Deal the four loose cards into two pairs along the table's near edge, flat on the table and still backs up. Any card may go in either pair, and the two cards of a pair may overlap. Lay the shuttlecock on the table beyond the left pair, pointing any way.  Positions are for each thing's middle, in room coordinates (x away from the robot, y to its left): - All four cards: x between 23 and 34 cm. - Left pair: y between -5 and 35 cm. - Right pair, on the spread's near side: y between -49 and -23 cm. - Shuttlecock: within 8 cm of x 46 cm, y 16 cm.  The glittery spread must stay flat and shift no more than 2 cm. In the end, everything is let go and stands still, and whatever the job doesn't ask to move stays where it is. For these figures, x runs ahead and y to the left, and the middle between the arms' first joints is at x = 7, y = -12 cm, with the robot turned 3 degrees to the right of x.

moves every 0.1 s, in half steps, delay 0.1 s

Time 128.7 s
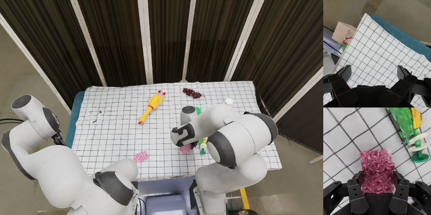C557 R539790364508598481584483449054e559636310 L373725348500600500443501582085e455644262

R495516491
R492522497504496502490
R490526498501496501490
R487524501
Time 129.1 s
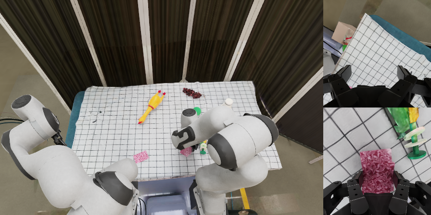C557 R540791361509598480584482449054e559636309 L373725348500600500443501582085e455644262

R487528503
R487528509
R488532511
R488528511
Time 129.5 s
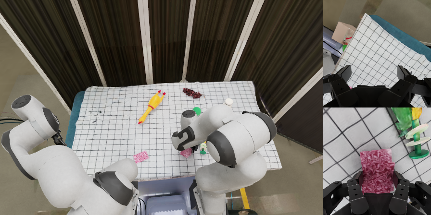C557 R540793360509598480585482450054e559636312 L373725348500600500443501582085e455644262

R489524512
R491520514
R492516515504500499519
R492512515504500499519
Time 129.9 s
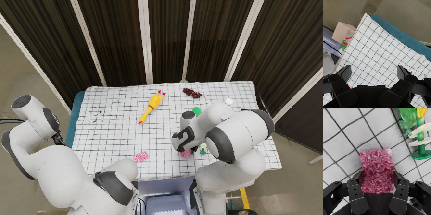C557 R540795360509597479586482452054e559637315 L373725348500600500443501582085e455644262

R492512515506502500520
R491510516504502502512
R492510515
R491510514
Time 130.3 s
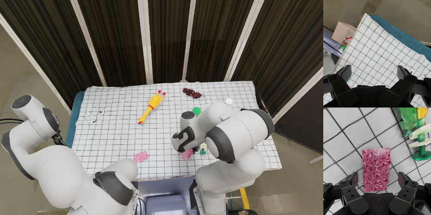C557 R540795360509598480586482453074e558637315 L373725348500600500443501582085e455644262

R491510514
R491510514
R491510514
R491510514
R492510512
R495508510
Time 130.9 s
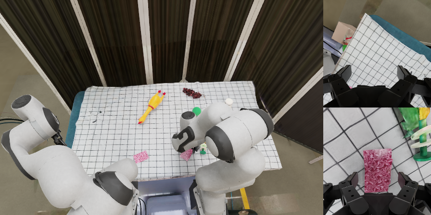C557 R539796360509598481586483452074e558637316 L373725348500600500443501582085e455644262

R495506507
R497504505
R497502505
R498500504
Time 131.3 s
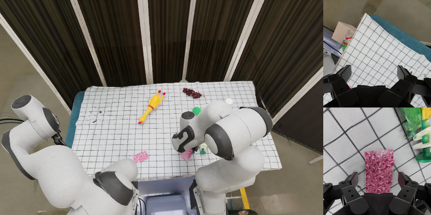C557 R539797361508598481586483452074e558637318 L373725348500600500443501582085e455644262

R498500504
R498500504
R498500504
R498500504
R498500504
R498500504
R498500504
hold
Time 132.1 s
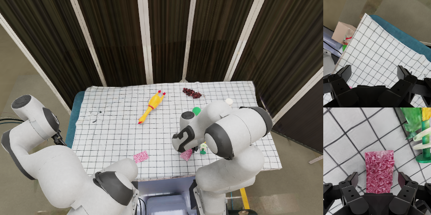C557 R539797361508598481586483451074e558637318 L373725348500600500443501582085e455644262

hold
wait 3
R499482499
R499464499
R501436499499496501500
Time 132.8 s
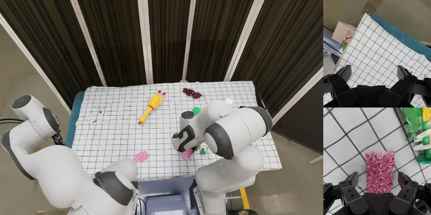C557 R539796362508598481586483451074e559637317 L373725348500600500443501582085e455644262

R503408497498492504500
R534390505498478513494
R563380508499468520494
R587406511496466522500
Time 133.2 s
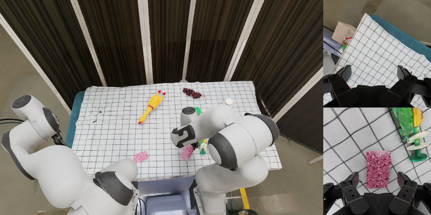C557 R541788364508598480588484455070e560636307 L373725348500600500443501582085e455644262

R595434507496466522500
R592464501495470521500
R570482491495476515500
R559490491495478512500
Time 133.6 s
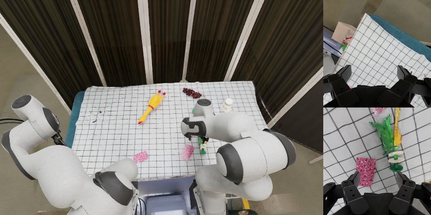C557 R553778368501598480594492467068e565635296 L373725348500600500443501582085e455644262

R549492491494478511500
R544492493494480508500
R541492495494482508500
R534492496494486508500
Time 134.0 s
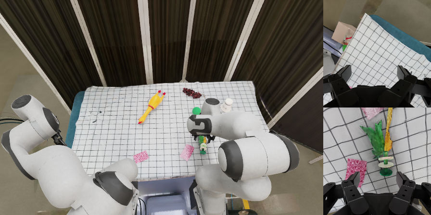C557 R561778368499598478597496475068e567635296 L373725348500600500443501582085e455644262

R526498496494486508500
R520504495493488507500
R517508495493488507500
R516510497493488507500
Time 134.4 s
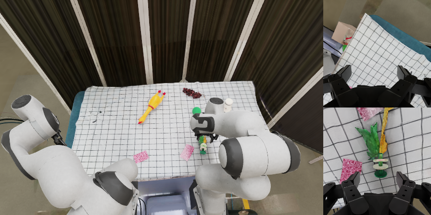C557 R564779369497597478598498478068e567635297 L373725348500600500443501582085e455644262

R516512499494488505500
R513510499496490504500
R510506499497492505500
R506502500498492504500
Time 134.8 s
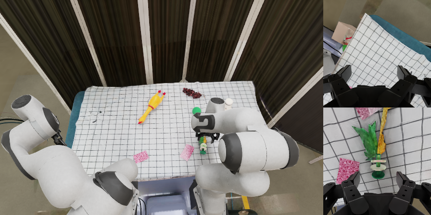C557 R566780368497597475598498481068e568635301 L373725348500600500443501582085e455644262

R506500500498494504500
R504498502500494503500
R506498500500494503500
R504498499501494504500
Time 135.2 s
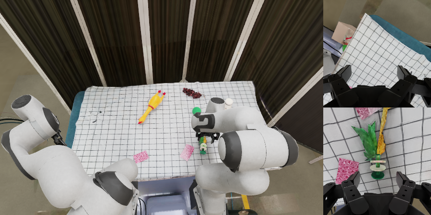C557 R566781368497597475598498481068e568635302 L373725348500600500443501582085e455644262

R504498499501494504500
R504498499501494504500
R504498499500494503500
R504498499500494503500
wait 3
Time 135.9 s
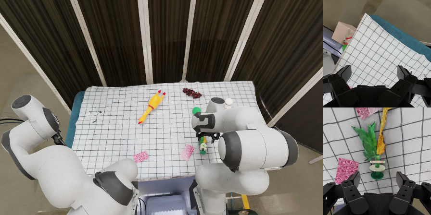C557 R566781368497597475598499483068e568635302 L373725348500600500443501582085e455644262

hold
hold
hold
R496498498
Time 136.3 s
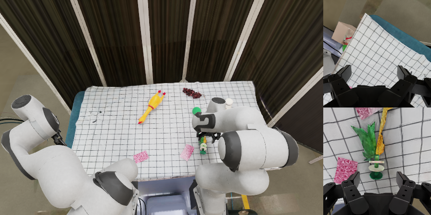C557 R567781368496597475599500484068e568635302 L373725348500600500443501582085e455644262

R496498498
R496498498
hold
hold
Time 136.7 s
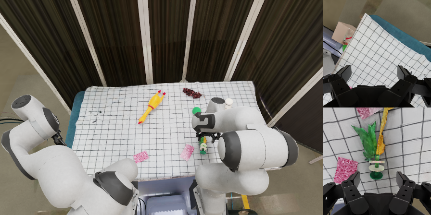C557 R567781368497597475599499485068e568635302 L373725348500600500443501582085e455644262

hold
R496522496500504503500
R498546491499506501500
R497568487
R497584481
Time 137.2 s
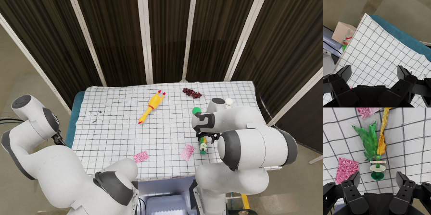C557 R566782368495597474598500483068e567635304 L373725348500600500443501582085e455644262

R497582481
R497574481
R497558487
R495546491
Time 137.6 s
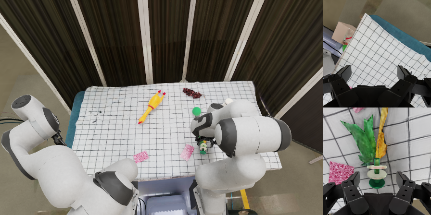C557 R566792365495596473598500481068e567636314 L373725348500600500443501582085e455644262

R495532497
R494522500
R496514501504498499460
R496510501504498499460
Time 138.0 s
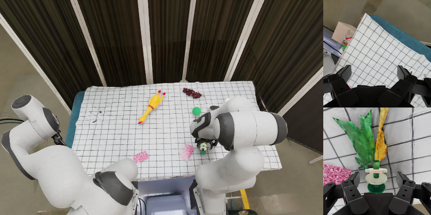C557 R566796364495596473598500481066e567637319 L373725348500600500443501582085e455644262

R496510501504498499460
R494510500503498500465
R494510500503498500474
R494510500503498500483
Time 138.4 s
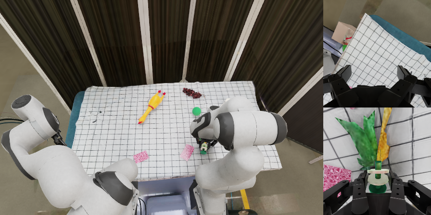C557 R566796365495596473598500481037e567637320 L373725348500600500443501582085e455644262

R494510500503498500484
R494510500503498500484
R496510498
R496510498
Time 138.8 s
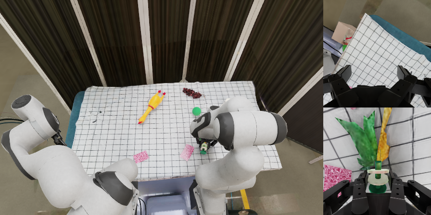C557 R566796365495596473598500481036e567637320 L373725348500600500443501582085e455644262

R496510498
R496508498
R496496498
R496482501
R496452504
R497422505
R497386508
R499360511
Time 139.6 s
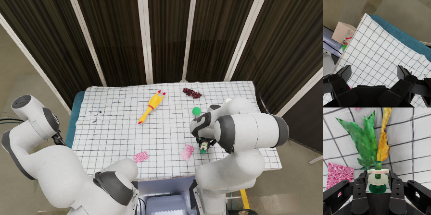C557 R565792365494596473598501482036e567636315 L373725348500600500443501582085e455644262

R504384507
R507418502503502495490
R510456491502504493490
R512480487499504493490
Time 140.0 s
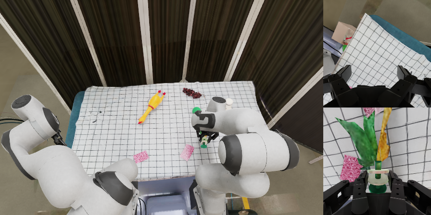C557 R564778369493597475599503484036e567635299 L373725348500600500443501582085e455644262

R512492484498504494490
R511494485498504494490
R512492487498504494490
R512492489498504494490
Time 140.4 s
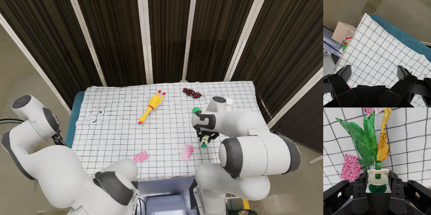C557 R564777368493597475599503483036e567635297 L373725348500600500443501582085e455644262

R512490489499504493490
R512490489499504493490
R512490489499504493490
R512490489498504494490
R512490489498502494490
R509492489
R509492492
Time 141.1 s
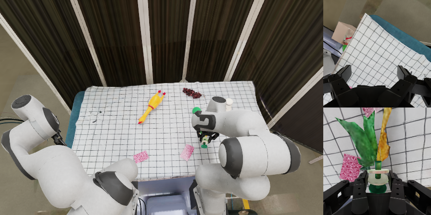C557 R565777368494597475599502483036e567635297 L373725348500600500443501582085e455644262

R509492492
R509492492
R507492493
R507492493
R505492493
R505492493
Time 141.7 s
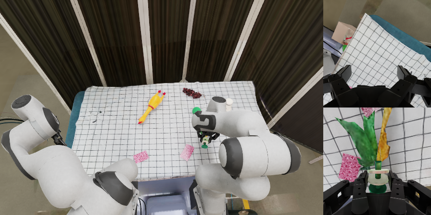C557 R565777367494596474599501483036e567635296 L373725348500600500443501582085e455644262

R503492495
R503494495
R503494495
R503494495
R482484498500496497490
R457474500500490497490
R429474504500484497490
R406478509501482499490
R397484511500482500490
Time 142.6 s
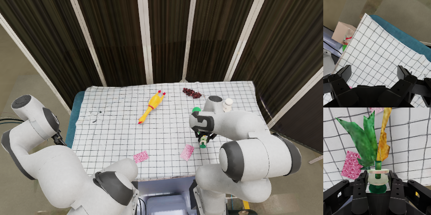C557 R560775368497597474599500489036e567635295 L373725348500600500443501582085e455644262

R395490511500482500490
R396492512497482500490
R396496515497484500490
R393500515496484501490
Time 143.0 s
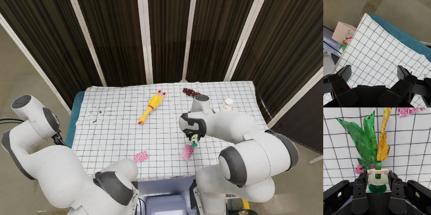C557 R546773369500597476600500500036e566635295 L373725348500600500443501582085e455644262

R391504516494484500490
R393506515493484501490
R391508516493484501490
R390508518493484501490
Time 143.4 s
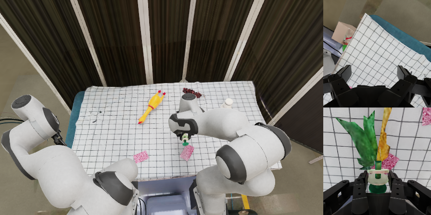C557 R532773370503597477599499510036e564635300 L373725348500600500443501582085e455644262

R390508518493484501490
R389508516494482500490
R387508515494482500490
R389508513494484500490
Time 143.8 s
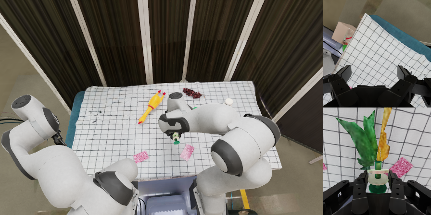C557 R519773372505597477598500519036e561636306 L373725348500600500443501582085e455644262

R390508515493482498490
R393508518493482498490
R394508519495482497490
R394508519495482497490
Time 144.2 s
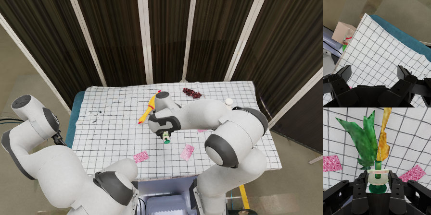C557 R502772374506597477595501530036e555637314 L373725348500600500443501582085e455644262

R394510519495482497490
R394510519495482497490
R393510521496482496490
R391512519496480496490
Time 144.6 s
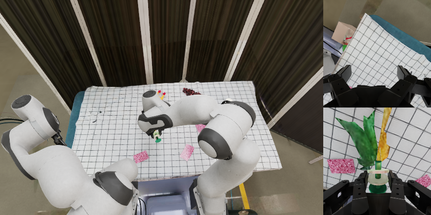C557 R488772375509597478592501539036e550639321 L373725348500600500443501582085e455644262

R391512519497480497490
R391514519496482498490
R391516519495482497490
R393516521496482496490
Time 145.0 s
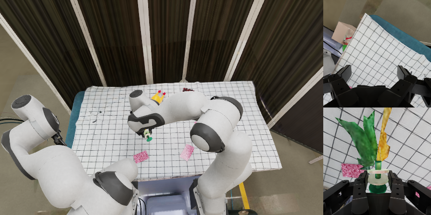C557 R476772377511597479588500548036e545643328 L373725348500600500443501582085e455644262

R391522522496482496490
R390528521497482497490
R393532521497482497490
R397546520497482497490
